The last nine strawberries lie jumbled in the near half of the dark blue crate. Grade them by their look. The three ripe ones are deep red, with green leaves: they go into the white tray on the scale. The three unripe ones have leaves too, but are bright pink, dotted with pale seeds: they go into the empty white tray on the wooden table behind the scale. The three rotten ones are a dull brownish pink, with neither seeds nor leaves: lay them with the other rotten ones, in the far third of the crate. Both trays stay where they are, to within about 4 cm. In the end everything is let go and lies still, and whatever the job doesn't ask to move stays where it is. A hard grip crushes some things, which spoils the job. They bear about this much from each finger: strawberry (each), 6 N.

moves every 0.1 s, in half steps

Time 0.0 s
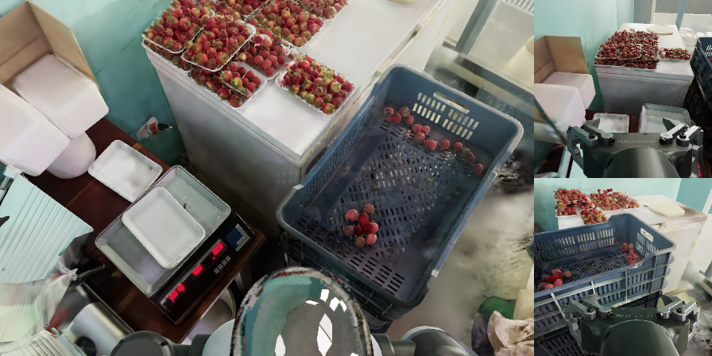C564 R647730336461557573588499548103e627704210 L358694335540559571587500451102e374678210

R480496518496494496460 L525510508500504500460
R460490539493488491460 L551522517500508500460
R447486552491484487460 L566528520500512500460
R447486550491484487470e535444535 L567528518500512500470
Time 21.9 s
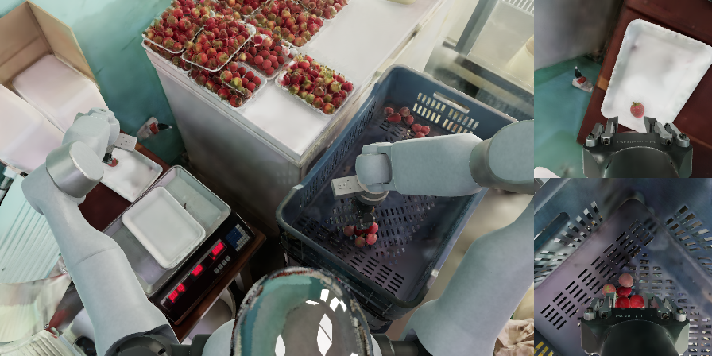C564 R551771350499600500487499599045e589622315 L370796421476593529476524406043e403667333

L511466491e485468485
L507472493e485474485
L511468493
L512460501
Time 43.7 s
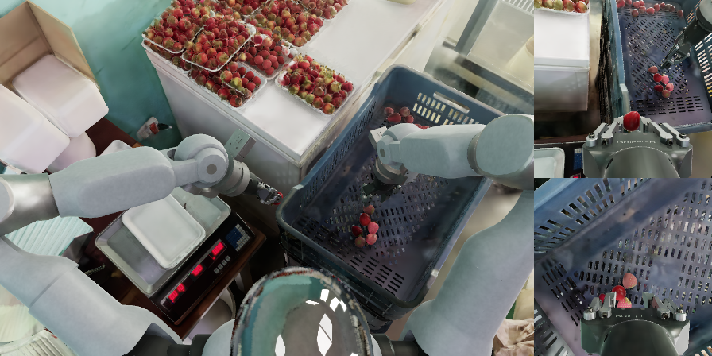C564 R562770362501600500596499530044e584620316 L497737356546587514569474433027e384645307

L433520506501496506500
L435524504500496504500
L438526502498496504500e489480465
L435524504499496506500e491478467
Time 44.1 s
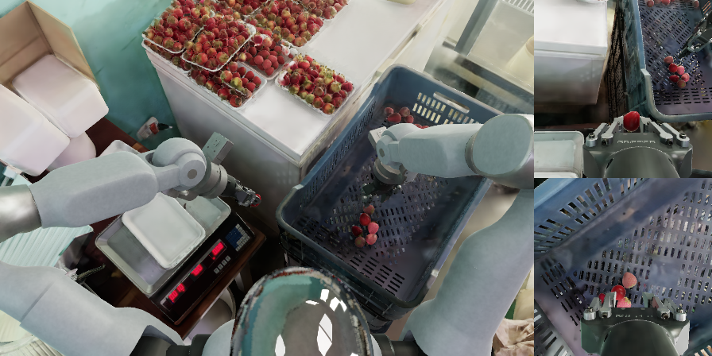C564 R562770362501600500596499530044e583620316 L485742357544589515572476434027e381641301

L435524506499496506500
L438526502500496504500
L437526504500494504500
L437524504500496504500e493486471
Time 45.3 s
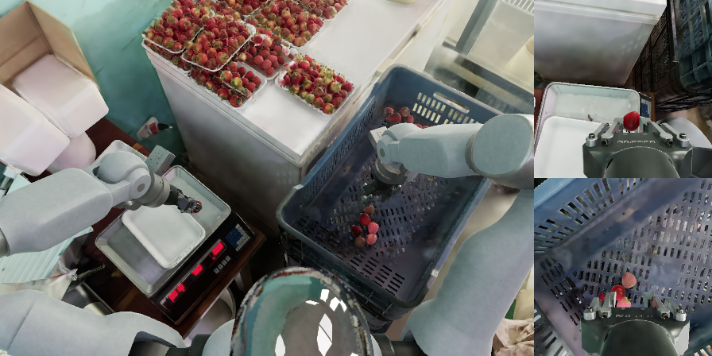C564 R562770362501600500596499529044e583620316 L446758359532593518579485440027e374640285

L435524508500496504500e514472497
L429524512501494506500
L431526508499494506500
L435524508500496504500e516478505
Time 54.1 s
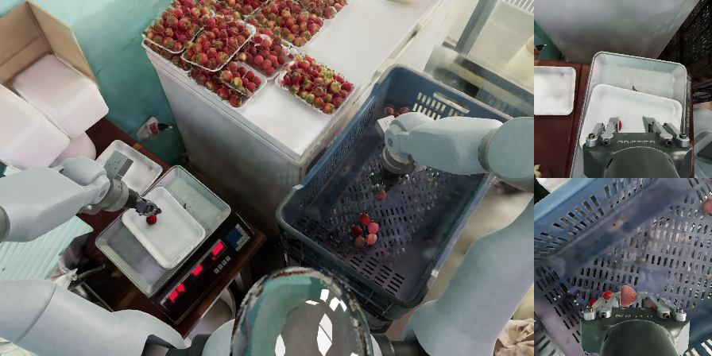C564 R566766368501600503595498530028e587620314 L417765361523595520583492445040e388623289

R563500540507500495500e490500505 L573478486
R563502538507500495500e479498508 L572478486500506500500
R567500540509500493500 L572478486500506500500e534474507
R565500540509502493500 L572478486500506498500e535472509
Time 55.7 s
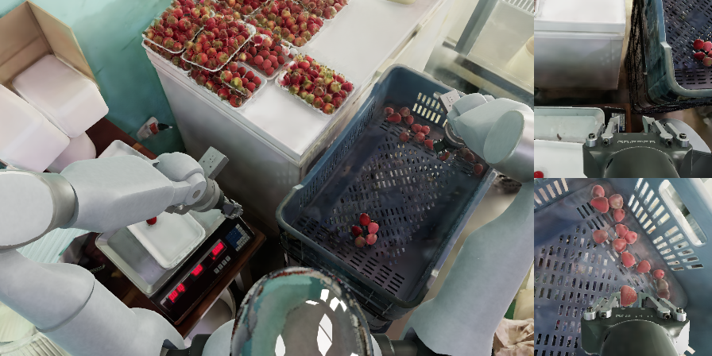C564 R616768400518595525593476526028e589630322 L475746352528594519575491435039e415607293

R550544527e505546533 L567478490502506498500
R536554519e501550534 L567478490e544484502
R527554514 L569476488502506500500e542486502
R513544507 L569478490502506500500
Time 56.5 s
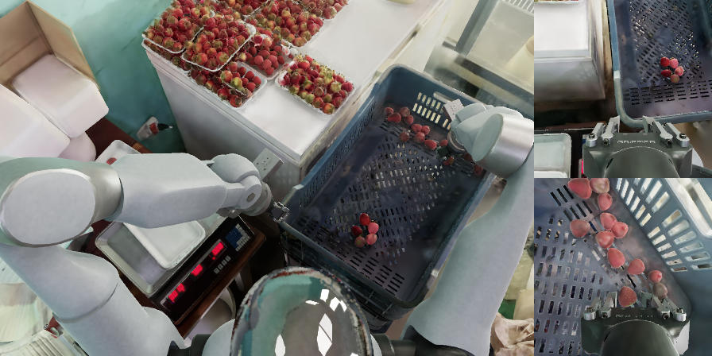C564 R623781403518595525593475526042e591641329 L502739347530593519571491431039e427605298

L573500488500508498500
L573506490e518524550
L573510490502504498500e507534561
R496476500e486482495 L574516484500506496500
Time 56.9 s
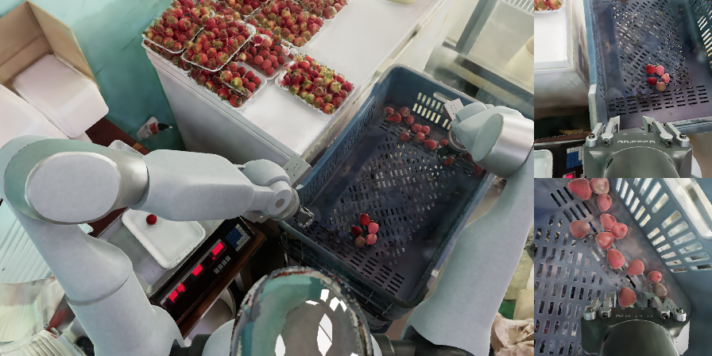C564 R622781403518595525593476526043e591640328 L516741345531593519569492428039e432609306

R496450498e485464485 L572520486500506498500
R496448496500488500500 L567524488e527542563
R491464491498478504500 L567526490502504498500e516556572
R485478483493472505500 L570530484500506496500
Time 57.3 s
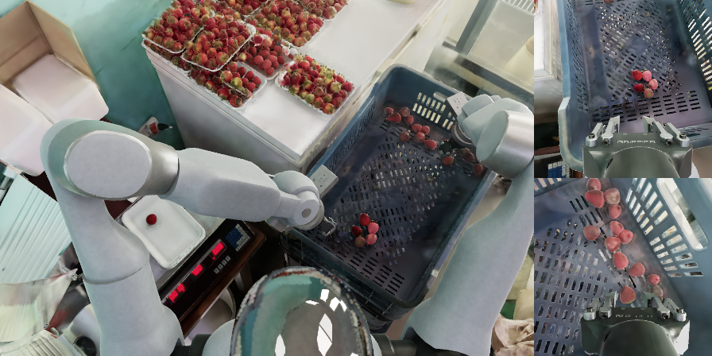C564 R620773402513596525590478537043e589635325 L529747342532593519567492426039e439616317

R487480483493470505500 L570530486500506498500
R485480483495470506500 L565532490500504498500e531560559
R484480480495470508500 L563534494500504498500e520576568
R484480480493468507500 L563542492498504496500
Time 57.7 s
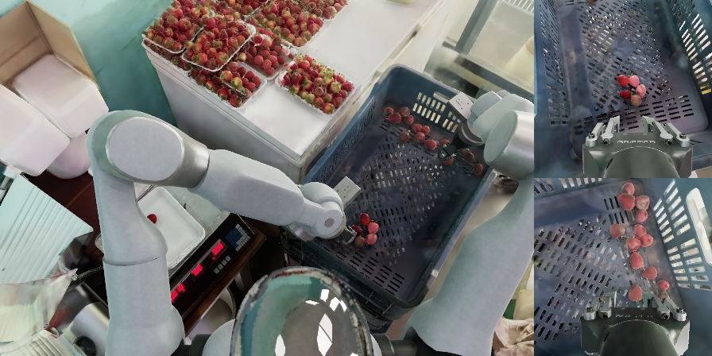C564 R616769398503597523580484558043e590632323 L541754339533593518564492423039e446627328

R485480483493468505500 L563544496502504496500
R485478485495468506500e518492483 L552550501502504498500e528578549
R485478485495470506500e520492484 L544552504500506498500e511594555
R488486495499484506500 L528532502
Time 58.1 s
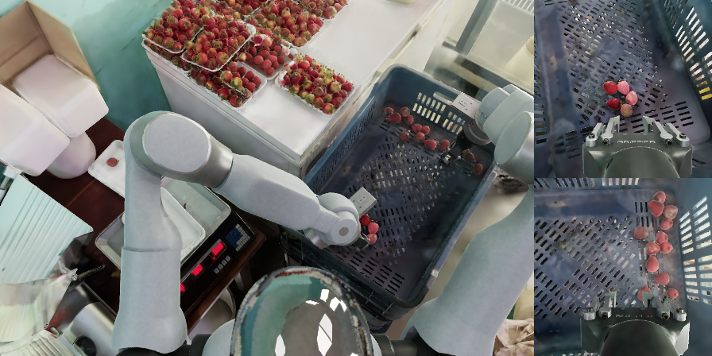C564 R613765394494598518567490574043e593630320 L550764339535592517561492421039e452641336

R486486495497482506500 L520524506
R483484486495472506500 L519530508502502498500e495568530
R492486495498482504500 L512526505e483574531
R493486491498482504500 L510518501
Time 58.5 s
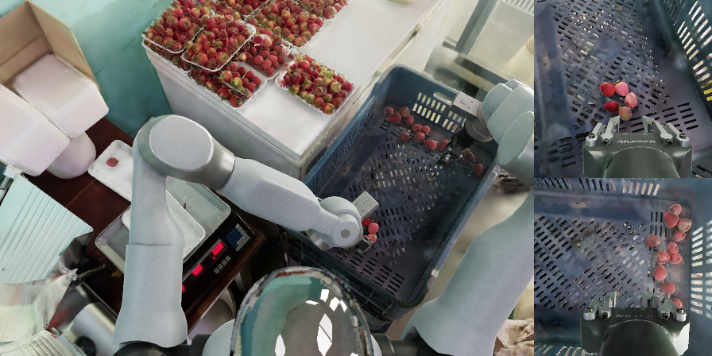C564 R609762392488598514555494583043e593630320 L553770340535592518560492420039e451652341

R487486487495474506500 L514512505
R493488491498482504500 L510512505e484556517
R494490495500486502500 L504506502e472566520
R491490491498482504500 L504500500
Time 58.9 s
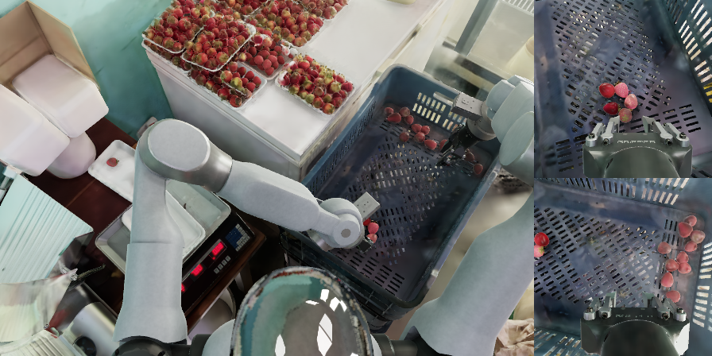C564 R607760390484598510543498590043e594630319 L554771340535592518560492420039e449660343

R491490491498484504500 L506496501
R494492497498488502500 L502498502e483536507
R492494495498488502500 L502500504e481544508
R494492497498488502500e510502495
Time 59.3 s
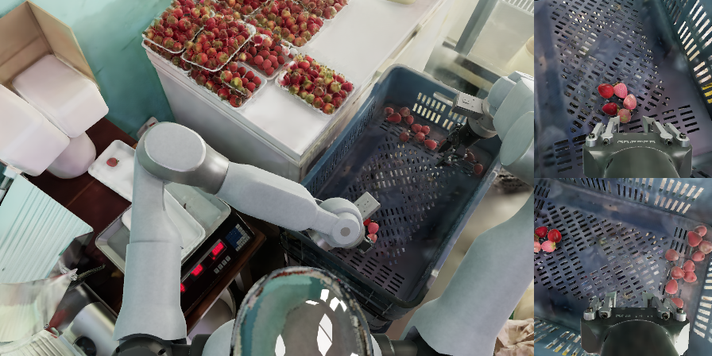C564 R606759389481598507535500594043e594630319 L554771340536592517560492420039e447665344

R495494493498488502500e512502495
R492492497500490504500
R496494498500494502500 Le488528505
Le490526505
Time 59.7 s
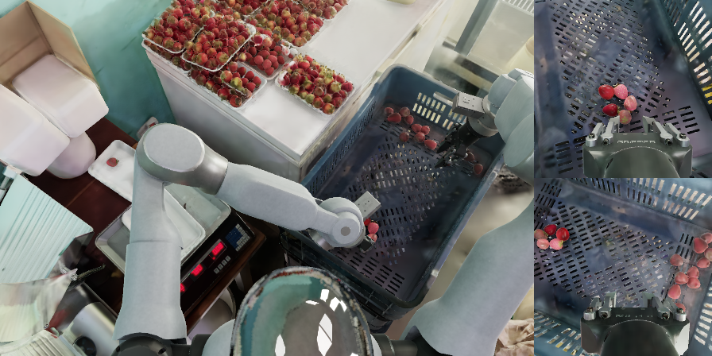C564 R605758388479598505529501596043e595630319 L554771340536592518560492420039e446666345

hold
hold
hold
L517514510500502500500
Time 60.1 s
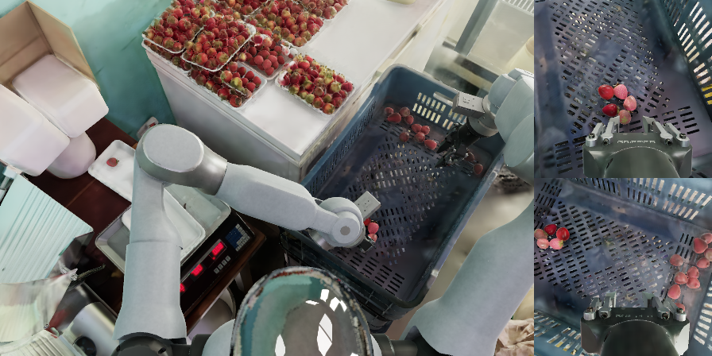C564 R605757388479598505528501596043e595630318 L555771341536592518560492420039e446668345

L530528519
L523524514
L515526511
L515530507
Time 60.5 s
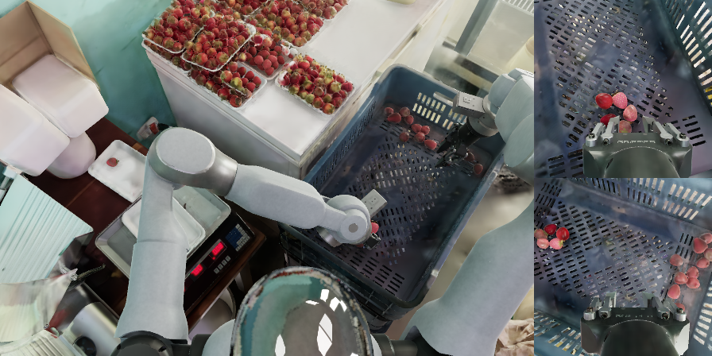C564 R605757388479598505528501596043e595630318 L560776343536592517559492420039e450671345

L510526503
L508520505
L508520503
L506522501
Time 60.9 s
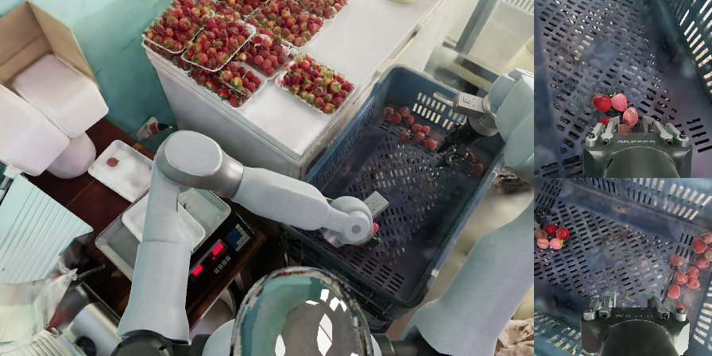C564 R605757388479598505528501596043e595630318 L561780344536592517559492420039e453674345

L506518501
L504512500
L504510500500500500495
L504512500500500500495
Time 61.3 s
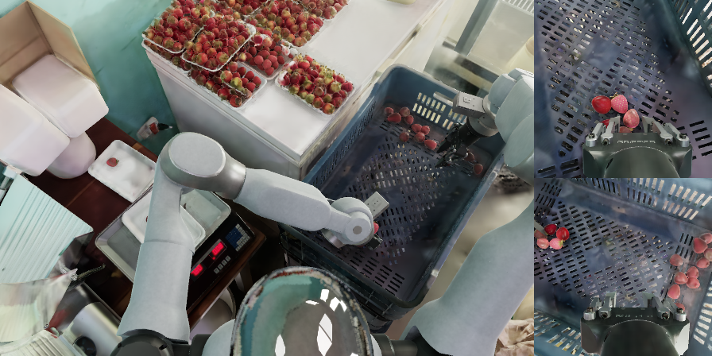C564 R605757388479598505528501596043e595630318 L562782345536592517559492420036e454676345

L504514498498502500495
L504514500500500500495
L502512500500500500495
L502506496500500500495
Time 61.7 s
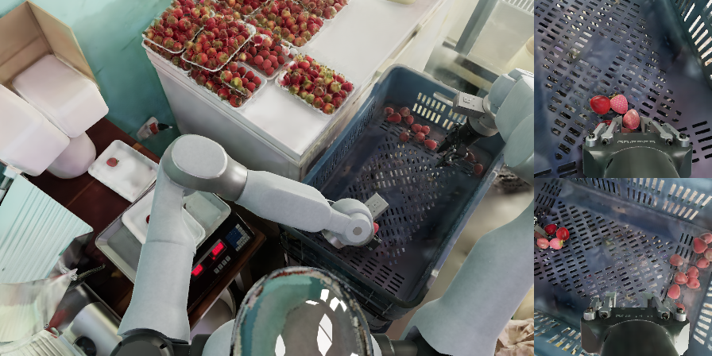C564 R605757388479598505528501596043e595630318 L563785345536592517559492420030e454678346

L502500498500500500495
L500500498
hold
hold
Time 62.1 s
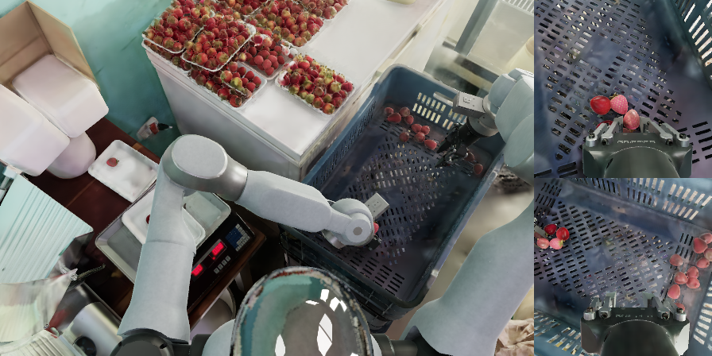C564 R605757388479598505528501596043e595630318 L563785345536592517559492420027e454678346

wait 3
L500500500500500500505
L500500500500500500505
L500500500500500500496
L500500500500500500494
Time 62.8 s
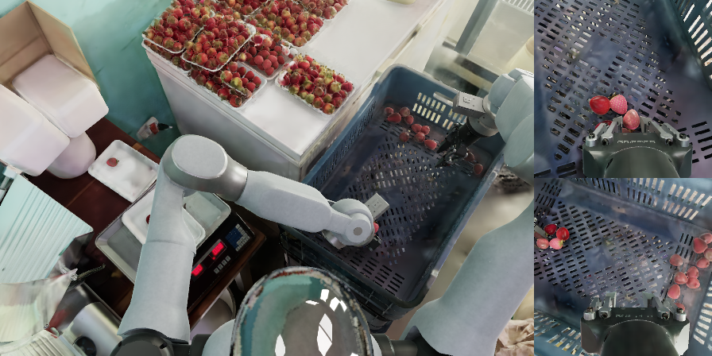C564 R605757388479598505528501596043e595630318 L563785345536592517559492420028e454678346

L500500500500500500495
hold
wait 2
L500482500
L498464500
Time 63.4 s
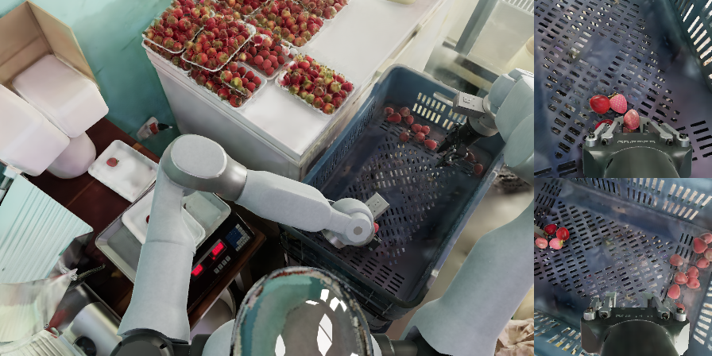C564 R605757388479598505528501596043e595630318 L563783345536592517559491420026e454677345

L496440500
L492430495
L491420493
L487416491
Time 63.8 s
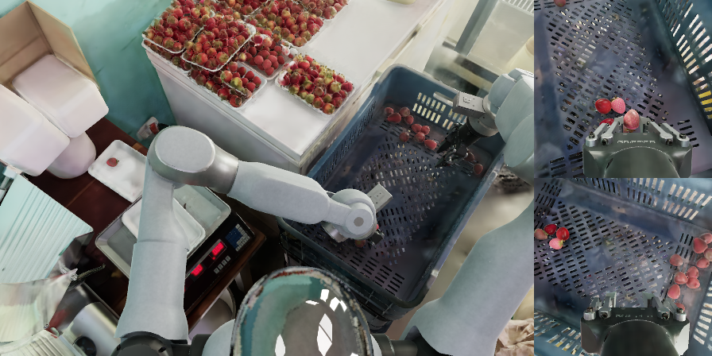C564 R605757388479598505528501596043e595630318 L561771344536592517560491420026e451670345

L492448495
L498482498
hold
hold
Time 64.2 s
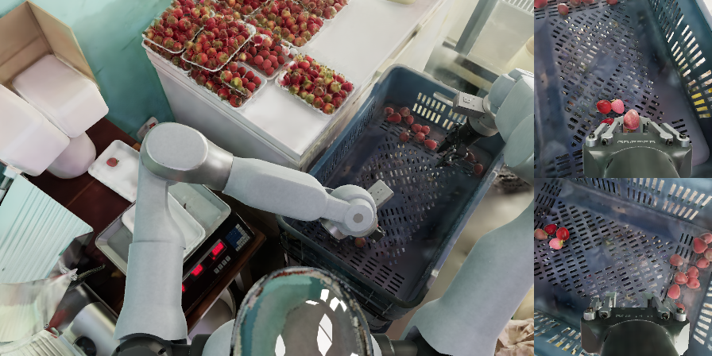C564 R605757388479598505528501596043e595629318 L560764343537592517559491420026e448665344

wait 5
R480506482500486498500 L475484510
R459512466502472496500 L452470518502500502500
R444514453500466496500 L446460523
R446514449501464494500 L448460515502500502500
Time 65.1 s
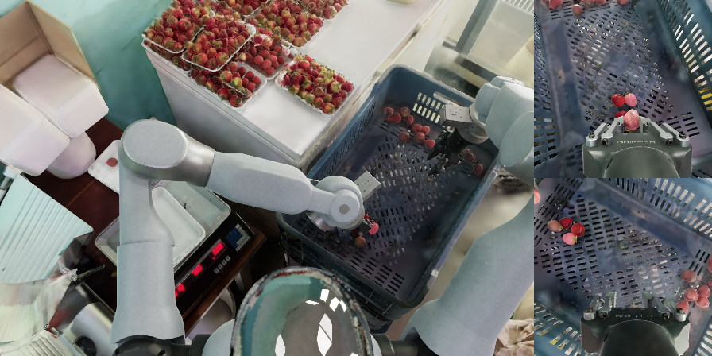C564 R599759383481598503512499599043e592626317 L552760347535592518560493420026e441661344

R448514451501464494500 L446460517
R446514449500466496500e487476485 L446460517
R446514451500466496500e494480481 L446460519502500502500
R440514452502466496500 L446460517e454444472
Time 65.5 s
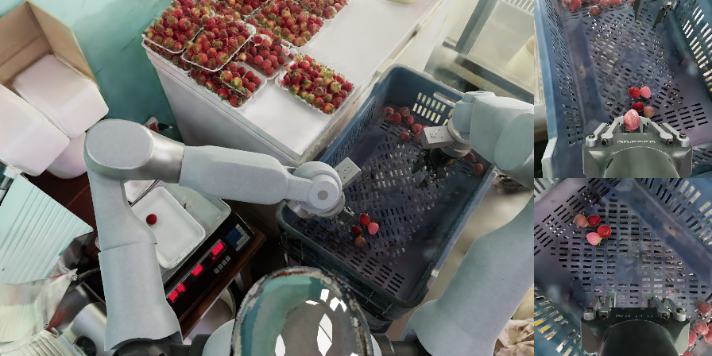C564 R589762374486599501484497599043e588621314 L539751351533592519560495420026e428655340

R442514453502464496500 L446458517e455438466
R442514449500464496500 L442462521502500502500
R444514451501466494500e501488484 L442464521
R442514451501464494500e512490483 L444464519502500502500e459448460
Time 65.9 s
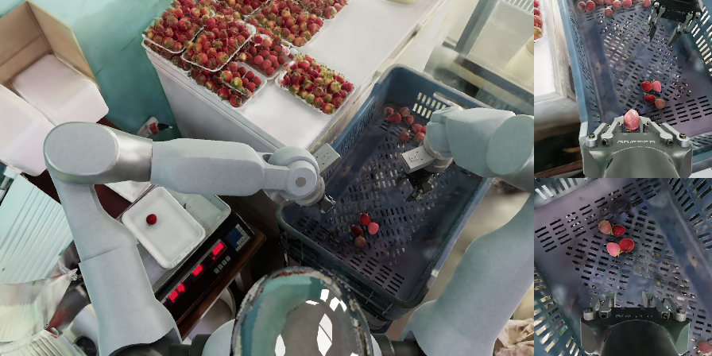C564 R580765365491600499459497591043e584618312 L527743355532593519560496420026e418645333

R438512452502466498500 L444464523e466438455
R442512451500466496500 L442466523504500502500
R446514451501464494500e501496494 L436474524
R446514453501464494500e513500493 L438478523502500502500e490422437
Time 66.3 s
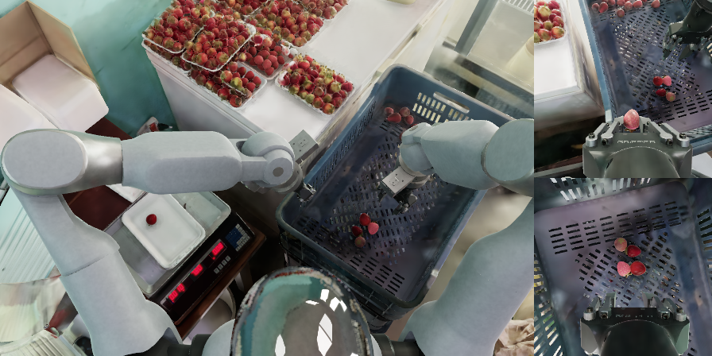C564 R570767357495600499437498578043e584616311 L515737359532593520560497420026e411634323

R442514451500466498500 L433484526504498504500e493430439
R444514449502464496500 L431490528504498504500
R454512456502470496500 L432498524
R459510460500474496500e516510503 L432502524502498502500e483474460
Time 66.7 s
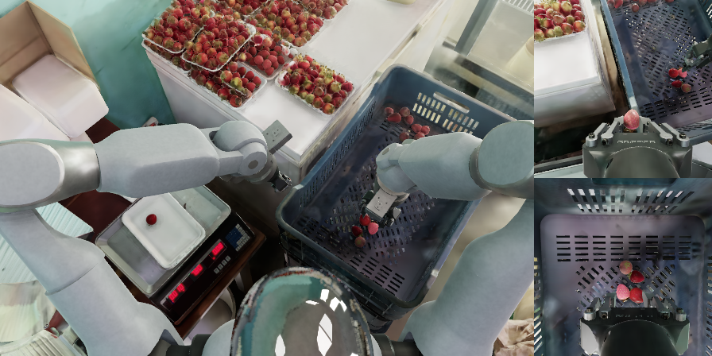C564 R560770349498600500421499561043e582615311 L501735365529593522561500421026e407625313

R470506473500480496500e532516503 L434508522e487478467
R470506473498486500500 L434514524502500504500
R485504485498492500500 L436520524
R495504491 L438522525502498502500e485496483
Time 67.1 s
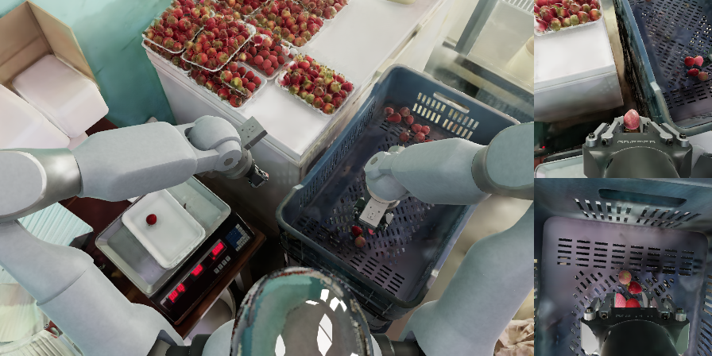C564 R556770345499600500416499555043e585617311 L488738369527593524561502421026e402624308

R498502496e522512500 L438526525e498486482
Re526512500 L436524524502498502500
R496502498 L436524524502498502500
L437524527e497494490
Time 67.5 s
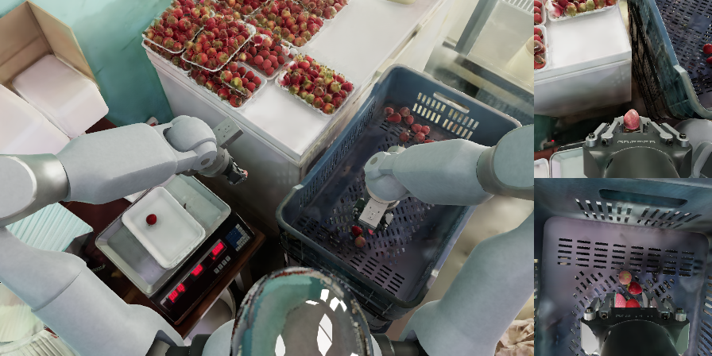C564 R556770345499600500416500554043e588618311 L475743374526593525561504421026e399624305

L440526525502498502500e511484491
L433522528
Re518508498 L437522527502500502500
Re520508498 L435524528502498502500e508494499
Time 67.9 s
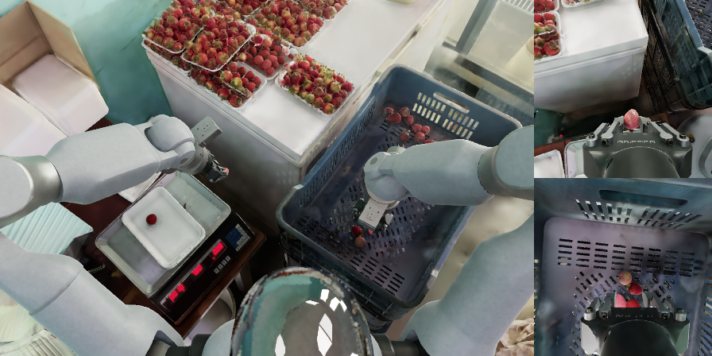C564 R556771345499600499416500554043e589619312 L463748378524593526561506421026e398623303

L437526527e520486502
L433524528504498504500
L433524528
L436526524502500502500
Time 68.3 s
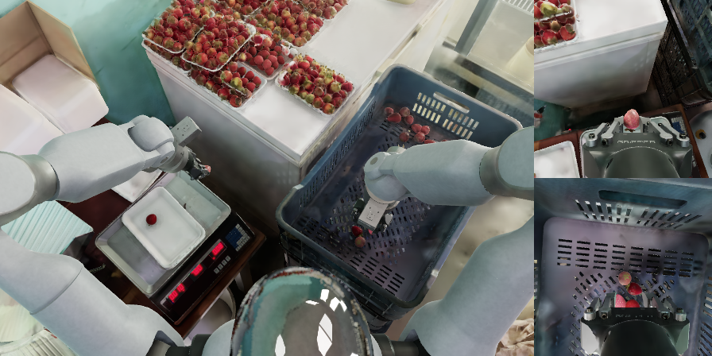C564 R556771345499600500416500554043e590619312 L450753383522593528561508422026e399623304

L433526526e503504510
L435524526502498502500e507504511
L431524526
L435526526502498502500
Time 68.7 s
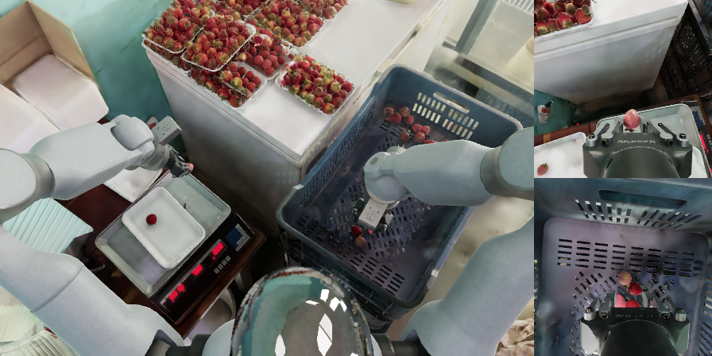C564 R556771345499600500416500554043e590620312 L437758387521593529562510422026e398625305

L433526528
L435526526502498504500
L431524528
L435524526
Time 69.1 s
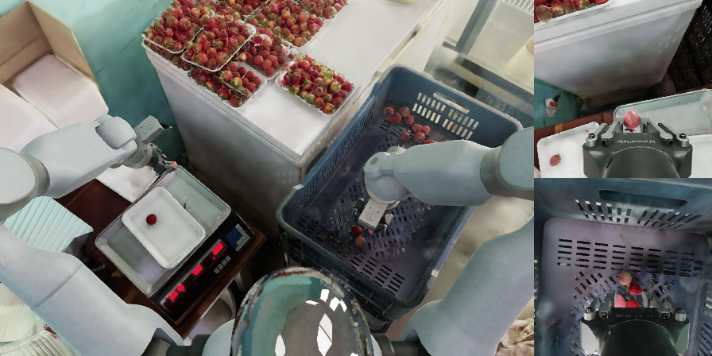C564 R556771345499600500416500554043e590620312 L425764392519594529562512422026e395630307

L431526528504498502500e475532506
L431526528e475534506
L435524526502500502500
L433522530
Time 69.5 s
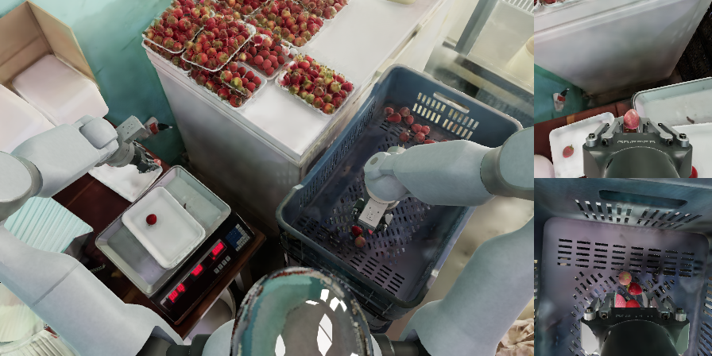C564 R556771345499600500416500554043e590620312 L412769397518593531562513423026e392636309

L431524528502498504500
L429526526
L433526526504500504500e481538508
L429526528e479540506
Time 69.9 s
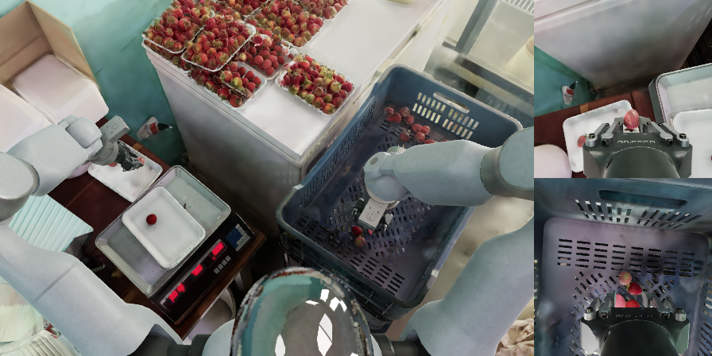C564 R556771345499600500416500554043e590620312 L400774401516594532562516423026e390641311

Re510504499 L435524528
Re510504499 L435524530504498502500
L435532528504498504500
L442540523
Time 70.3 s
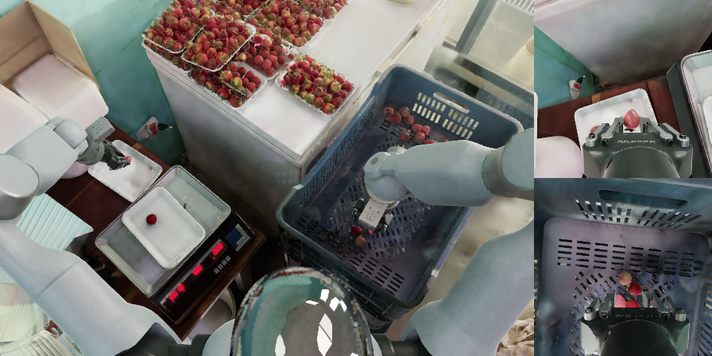C564 R556771345499600499416500554043e591620311 L387781406514593533562518424026e388650315

L448546521
L450550522
L460558517
L467562515e497562516
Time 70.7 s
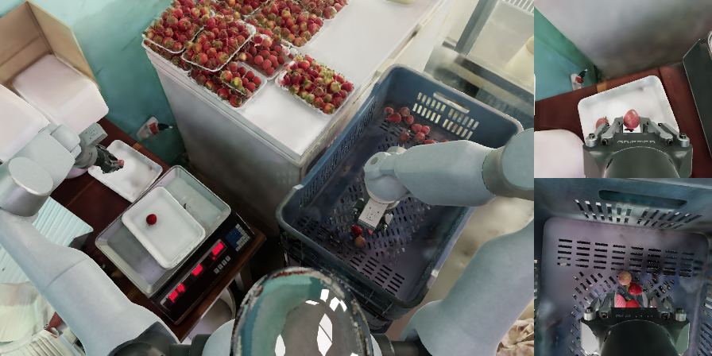C564 R556771345499600500416500554043e591620311 L378792408514593533562518424026e388661320

L475566512e499564516
L477566512
L479562510
L483556513
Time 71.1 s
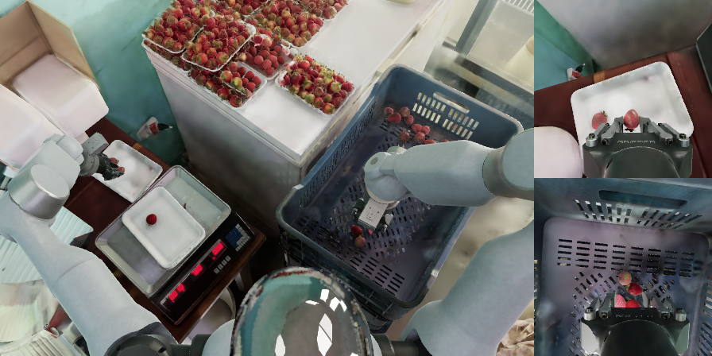C564 R556771345499600499416500554043e591620311 L375804409514593533562518424026e389672323

L487542509
L493532505
L499514506502500502518
L502504504502500502518
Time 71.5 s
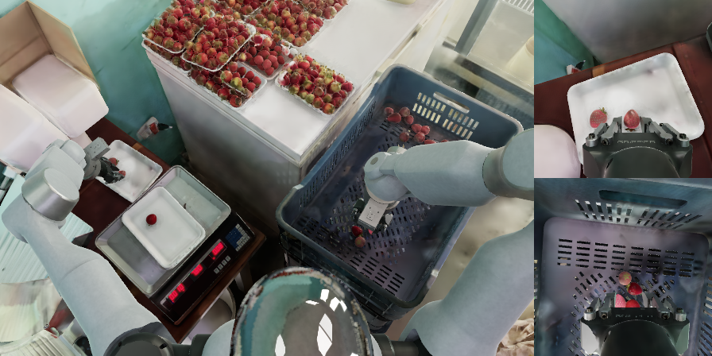C564 R556771345499600500416500554043e591620311 L373811411513593534562519424035e391679325

L504500502500500500514
hold
hold
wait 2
L500476496
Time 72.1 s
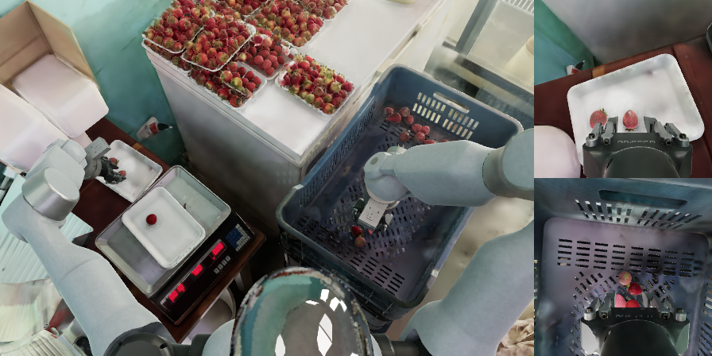C564 R556771345499600500416500554043e591620311 L373811411513593534562519424044e391679325

L499452492
L499436490
L504438482
L508436481
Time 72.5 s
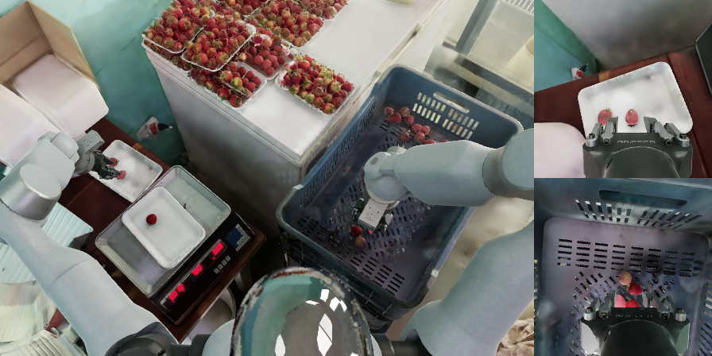C564 R556771345499600500416500554043e591620311 L373798409513593534562519424044e387668320

L510436481e473448459
L507464487e479472470
L511468489
L509464487
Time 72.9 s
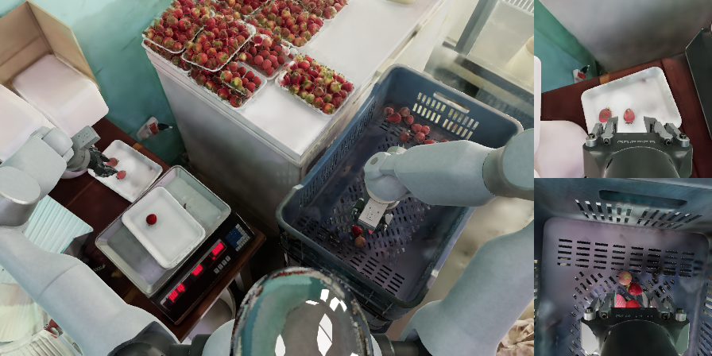C564 R556771345499600499416500554043e591620311 L374789406513593534562519424044e384660315

L505458490
L505478490
L505484490
L503484490
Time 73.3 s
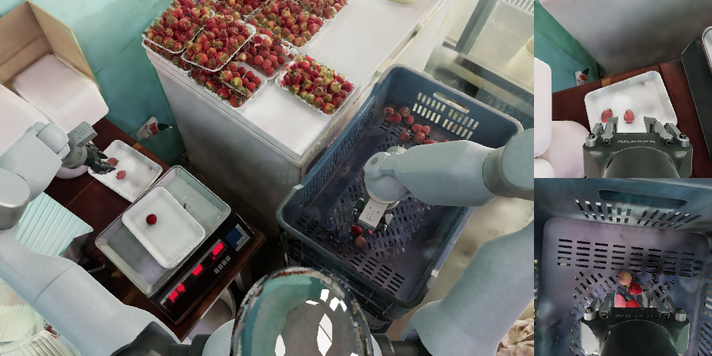C564 R556771345499600499416500554043e591620311 L375783405513593534562519424044e383656312

L503482492
L503486492
L503490494
L501492494
